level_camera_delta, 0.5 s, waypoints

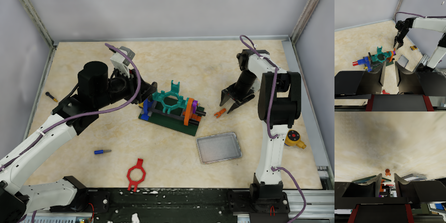R 205 929 531, -20 97 -15, 60 0 -80, 39. L -79 661 457, 72 29 63, 69 -36 -63, 29. Camera 953, -3 87 49, 100 4 0

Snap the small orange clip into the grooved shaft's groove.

R493511497500499500499 L500500500500500500501
